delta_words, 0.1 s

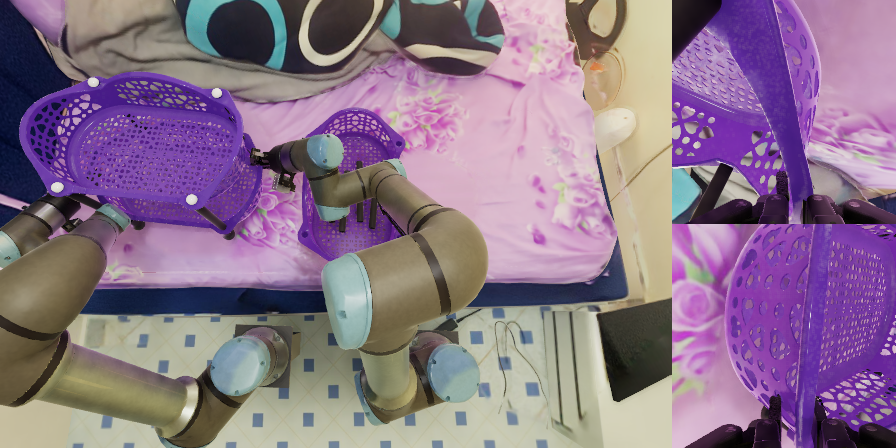R -235 896 428, -68 69 24, -71 -71 2, 23. L -689 887 392, 12 54 83, -94 34 -8, 10. Camera 1056, -1 96 27, 100 2 0

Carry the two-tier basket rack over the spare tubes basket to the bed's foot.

R up 5 away 1 tipaway 0 close 23 L left 2 up 5 tipaway 0 close 10
